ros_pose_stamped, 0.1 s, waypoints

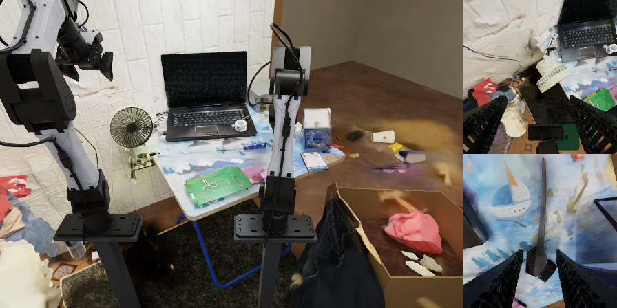R 442 -300 44, 10 -2 -100, -11 -99 1, 53. L 275 270 317, 47 0 -88, 0 -100 0, 94. Camera -518 -122 625, 81 1 -59, 1 -100 0
right_pose: {position: {x: 0.4421, y: -0.3000, z: 0.0437}, orientation: {x: 0.997, y: -0.055, z: 0.049, w: 0.007}}
right_gripper: {position: 0.0527}
left_pose: {position: {x: 0.2750, y: 0.2703, z: 0.3171}, orientation: {x: -0.970, y: 0.001, z: -0.243, w: 0.002}}
left_gripper: {position: 0.0940}

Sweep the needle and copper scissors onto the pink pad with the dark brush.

right_pose: {position: {x: 0.4542, y: -0.3059, z: 0.0337}, orientation: {x: 0.996, y: -0.058, z: 0.065, w: 0.008}}
right_gripper: {position: 0.0523}
left_pose: {position: {x: 0.2750, y: 0.2703, z: 0.3172}, orientation: {x: -0.970, y: 0.001, z: -0.243, w: 0.002}}
